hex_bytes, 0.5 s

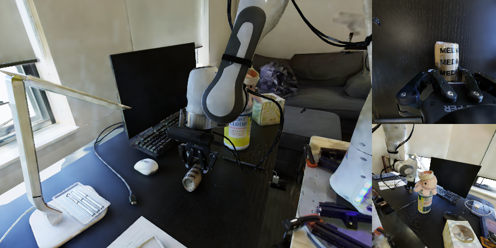R 13 454 537, -9 98 -17, -87 0 49, 43. Camera 483, -2 44 90, 100 5 0

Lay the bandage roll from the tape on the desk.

7FA807808800809800F7A
